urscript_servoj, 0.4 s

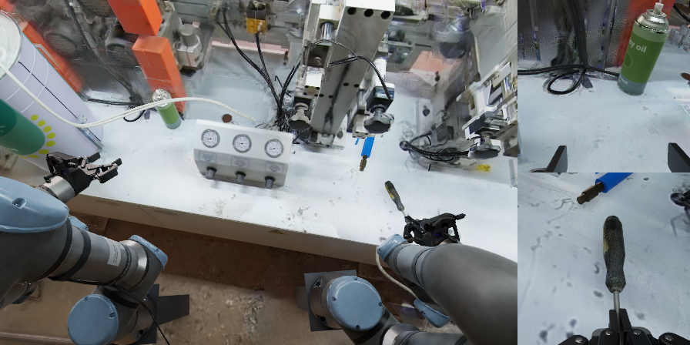R joints -145 -98 -157 6 126 -64, 214 -567 56, 65 9 -75, 25 -96 10, 6. L joints -33 -95 -151 -21 32 73, 471 368 113, 74 -43 -52, -40 -90 19, 88. Camera 39 -81 994, 37 -2 -93, -7 -100 0
servoj([-2.5259, -1.7042, -2.7324, 0.1093, 2.1936, -1.1254]) # right
rq_move(239) # right
servoj([-0.5736, -1.6497, -2.6288, -0.3696, 0.5505, 1.2678]) # left
rq_move(0) # left

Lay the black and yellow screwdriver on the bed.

rq_move(255) # right
servoj([-0.8407, -2.0129, -2.5290, 0.2294, 0.6032, 0.9558]) # left
